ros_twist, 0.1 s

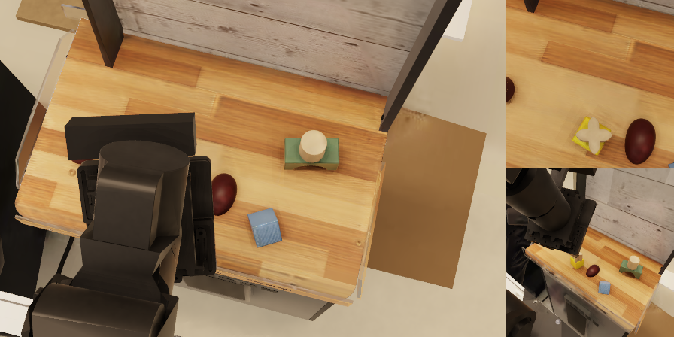R 173 26 129, 57 17 -81, 29 -96 0, 55. Camera 76 -87 768, 27 7 -96, 25 -97 0

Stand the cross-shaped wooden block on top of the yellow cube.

finished: true
